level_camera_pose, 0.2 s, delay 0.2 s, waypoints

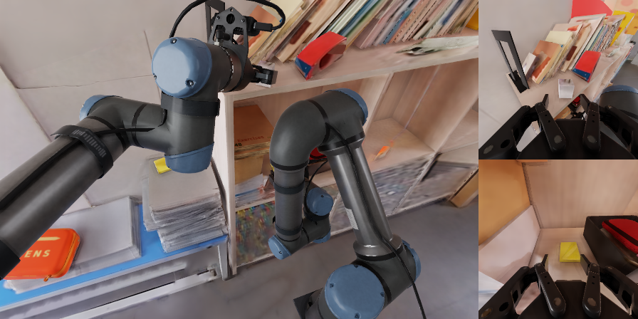R 169 782 734, -26 44 86, 96 0 29, 69. L 35 280 581, 38 42 83, 91 -2 -41, 69. Camera 993, 0 70 72, 100 0 0
R542696434474544586596500529069 L509570395538542583591498459069

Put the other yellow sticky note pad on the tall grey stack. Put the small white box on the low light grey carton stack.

R542696434473545585595500530070 L511570396538542582591499459070
